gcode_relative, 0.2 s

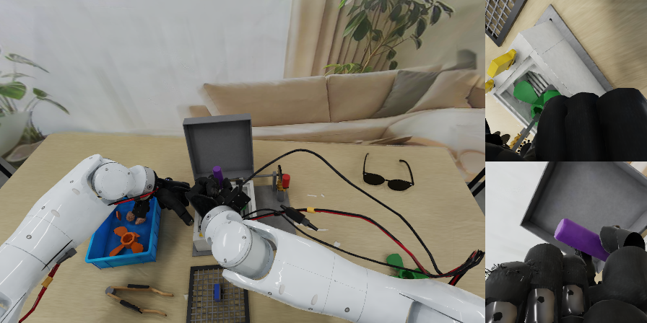R 504 74 192, 87 -32 -37, -36 -93 -5, 17, tips -8 -118 220, -9 -153 193, -1 -115 125, 6 -114 112, 16 -123 109. L 456 153 101, -58 -54 -61, 81 -29 -51, 79, tips -42 96 208, -20 195 203, 0 121 121, 2 119 99, 18 123 95. Camera 87 -23 721, 68 5 -74, 1 -100 -5

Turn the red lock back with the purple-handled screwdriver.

T1 G91 G1 X0.2 Y0.4 Z9.7 A0.0 B0.0 C0.0 S0.0
T2 G91 G1 X0.3 Y-0.5 Z12.8 A0.0 B0.0 C0.0 S80.8
